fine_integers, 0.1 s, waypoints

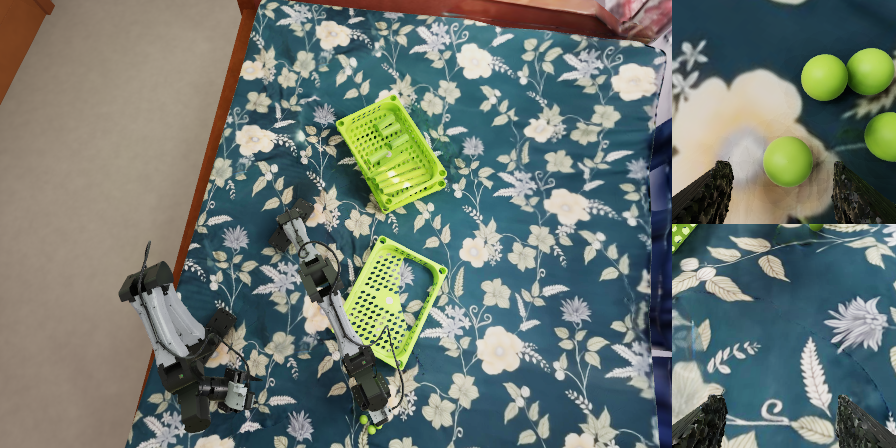R 229 -244 153, 70 32 -64, 42 -91 1, 55. L 549 -98 27, 54 -33 -77, -51 -86 0, 51. Camera 334 4 1265, -16 24 -96, 84 55 0
22869,-24442,15316,-26330,-5904,-12439,5506,54908,-9753,2711,27002,-7454,9611,5132

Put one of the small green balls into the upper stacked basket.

22893,-24467,15281,-26256,-5915,-12419,5542,55341,-10318,1702,27058,-7581,9385,5248
